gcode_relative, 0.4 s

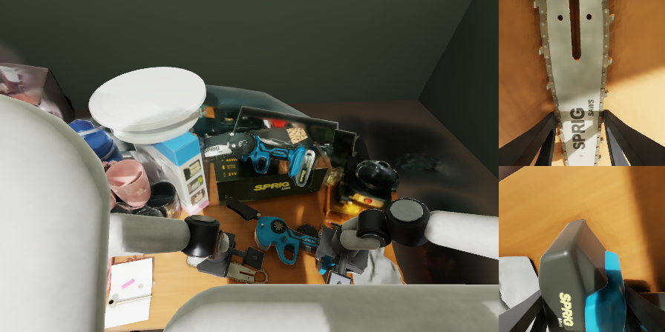R 317 -148 52, 0 0 -100, 38 92 0, 57. L 325 137 12, 0 0 -100, -97 23 0, 42. Base. Camera 63 61 655, 70 0 -72, 0 -100 0

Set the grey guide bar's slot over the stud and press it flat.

T1 G91 G1 X0.0 Y0.0 Z0.0 A0.0 B0.0 C0.0 S47.0
T2 G91 G1 X-0.1 Y-7.3 Z60.6 A2.1 B0.4 C6.1 S31.2
